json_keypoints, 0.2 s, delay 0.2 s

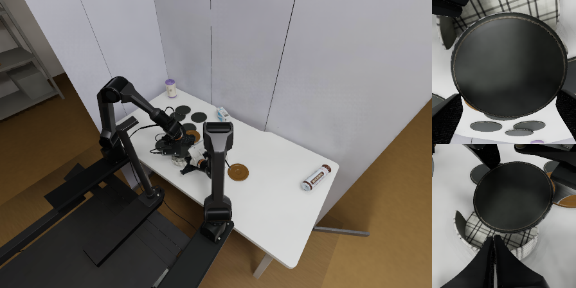R 182 11 49, 12 87 -48, 99 -14 -1, 0. L 232 92 73, 36 24 -90, -57 82 -1, 97. Camera -265 -489 890, 54 39 -74, 59 -81 0
{"right": {"points": [167.1, -92.8, 106.4, 171.7, 12.7, 48.6, 191.5, 9.9, 48.5]}, "left": {"points": [189.4, 63.2, 181.1, 198.7, 140.0, 72.4, 265.6, 44.6, 73.1]}}

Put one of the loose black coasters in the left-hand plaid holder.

{"right": {"points": [169.3, -93.7, 105.6, 174.9, 10.4, 45.2, 194.6, 7.3, 45.1]}, "left": {"points": [168.9, 50.6, 163.3, 187.5, 121.4, 55.7, 243.0, 37.7, 57.1]}}
